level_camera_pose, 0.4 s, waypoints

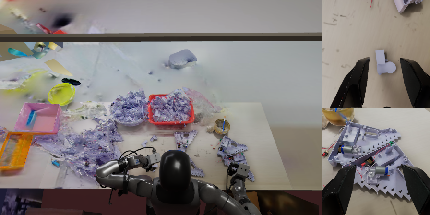R 418 1015 263, 31 46 83, 94 -1 -34, 58. L -50 1042 274, 46 88 12, 27 -1 -96, 39. Camera 1102, -1 84 54, 100 1 0
R604754316531546583594499466058 L488760318546588512527499404039

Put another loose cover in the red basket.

R604754316530546583594499466059 L483762318544588516537498407039
